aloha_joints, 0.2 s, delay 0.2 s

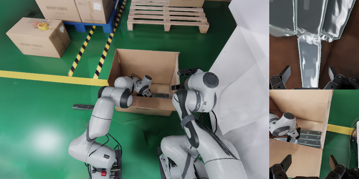R joints -3 -65 -8 -162 -2 127 -9, 349 -300 583, 50 2 -87, 2 -100 -1, 88. L joints -21 61 -12 -83 25 122 44, 535 -25 73, -20 31 -93, -98 -3 20, 88. Camera -166 18 1354, 56 -2 -83, -6 -100 -2
[-0.366, 1.073, -0.212, -1.444, 0.436, 2.123, 0.765, 0.99, -0.055, -1.129, -0.135, -2.830, -0.037, 2.213, -0.165, 0.99]

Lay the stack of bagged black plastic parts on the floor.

[-0.383, 1.157, -0.193, -1.381, 0.444, 2.157, 0.746, 1.00, -0.055, -1.129, -0.135, -2.830, -0.037, 2.213, -0.165, 1.00]
